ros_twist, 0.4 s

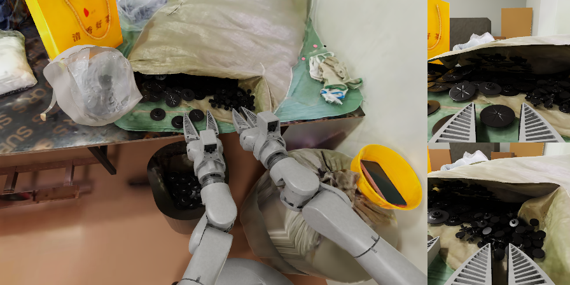R 765 -28 22, 91 19 -37, 21 -98 0, 22. L 757 111 17, 98 9 -18, 9 -100 0, 64. Camera 340 158 601, 47 -14 -87, -10 -99 10

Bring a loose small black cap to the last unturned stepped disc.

right_twist: {linear: {x: -0.001, y: 0.000, z: -0.001}, angular: {x: 0.00, y: 0.00, z: 0.00}}
right_gripper: {position: 0.011}
left_twist: {linear: {x: 0.000, y: 0.000, z: 0.000}, angular: {x: 0.00, y: 0.00, z: 0.00}}
left_gripper: {position: 0.035}
